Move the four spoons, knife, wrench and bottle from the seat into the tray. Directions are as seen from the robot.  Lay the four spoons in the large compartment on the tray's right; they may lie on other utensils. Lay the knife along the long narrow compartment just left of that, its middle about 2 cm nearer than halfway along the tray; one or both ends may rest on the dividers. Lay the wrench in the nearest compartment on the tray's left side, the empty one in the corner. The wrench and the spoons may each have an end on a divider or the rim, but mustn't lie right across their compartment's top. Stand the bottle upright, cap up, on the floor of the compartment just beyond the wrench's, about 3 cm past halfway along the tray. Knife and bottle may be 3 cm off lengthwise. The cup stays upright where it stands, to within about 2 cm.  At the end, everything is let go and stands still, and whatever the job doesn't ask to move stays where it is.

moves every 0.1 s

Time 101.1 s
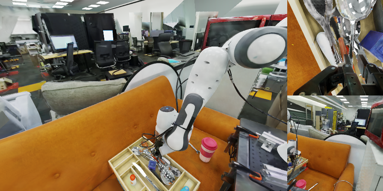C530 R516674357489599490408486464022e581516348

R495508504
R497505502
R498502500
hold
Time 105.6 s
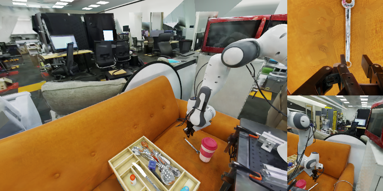C530 R587694414504600495408502461032e607526383

R495520512501495502500
R491514508501495502500
R491512506501495501500
R492511505501495501500
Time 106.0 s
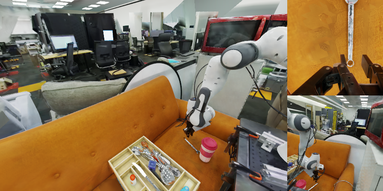C530 R587696416504600496408502460032e607529384

R493511504501495501500
R494511503501496501500
R496509502
R498505501
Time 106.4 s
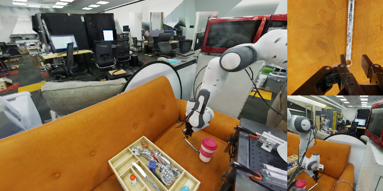C530 R586698417503600496410501457032e607531384

R499502501
hold
R500497500
R500497500
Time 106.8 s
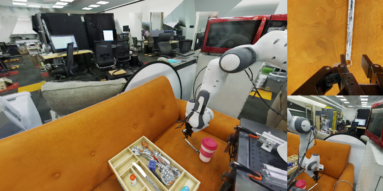C530 R585699417503600497410501456032e607532384

R501497499
R501497499
R501497499
R501497499
R501497499
R501497499
R501497499
R501497499
R501497499
R501498498
R501498498
R501499499
hold
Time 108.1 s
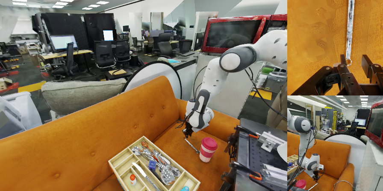C530 R585698417503600497410501456032e607532384

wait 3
R500508499
R501515499
R501528498
R501541498
R499545500
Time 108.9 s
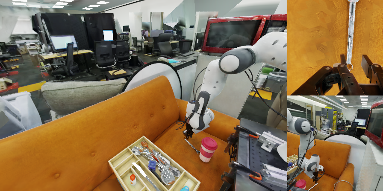C530 R587702415503600496410501456032e607535384

R498544503
R496537505
R495529507
R494523507
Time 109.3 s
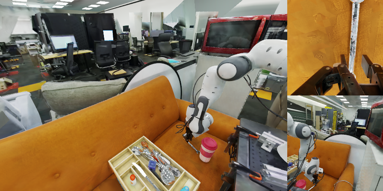C530 R587709415504600496410501456032e607542384

R495518507
R495516506
R496516505
R497515504
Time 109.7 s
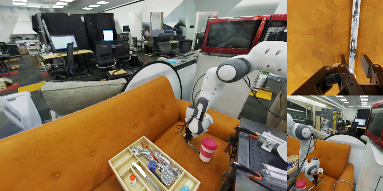C530 R587711415503600496410501456032e607544384

R497514503
R497513503
R497512503
R497511503
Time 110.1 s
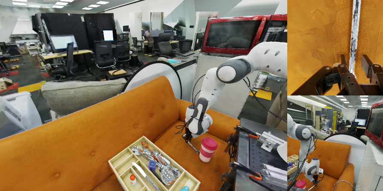C530 R587712416503600496410501456032e607545384

R498510503
R498508502
R498505501
R499502501
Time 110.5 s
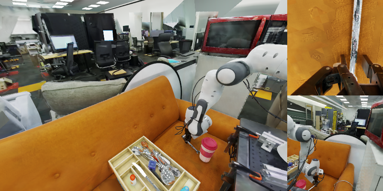C530 R586714416503600497410501456032e607547384

hold
hold
hold
hold
R500500499499501500468
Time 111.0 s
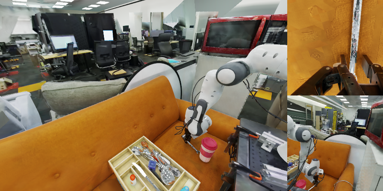C530 R586714416503600497410501456032e607547384

R500500499499501500468
R500500498499501500472
R500501497499500500482
R500501497499500500489
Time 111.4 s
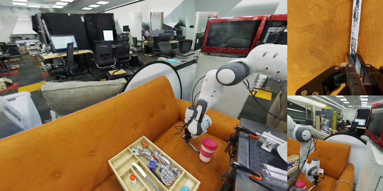C530 R586714417503600497410501456011e607547384

R501501497499500500489
R501501497499500500489
R500501497
R500501497
R500501497
R501501497
R500498497
R500496497
R500489497
R499481498
R498471500
R497460502
R498454504
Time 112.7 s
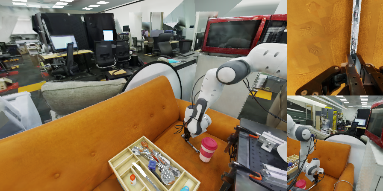C530 R584712417502600498410501456011e607546384

R499452503
R501456501
R503462498
R505469496498501498490
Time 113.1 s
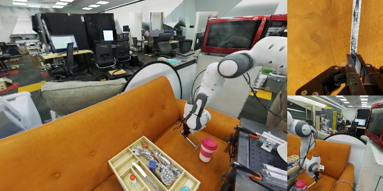C530 R582703420501600499410500456011e607538384

R506474495498501498490
R507479494498501498490
R506482494498500498490
R506483495
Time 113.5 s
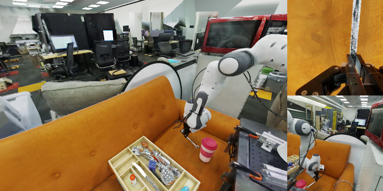C530 R582702420501600498410500457011e607536384

R505483496
R505484497
R504487498
R503492499
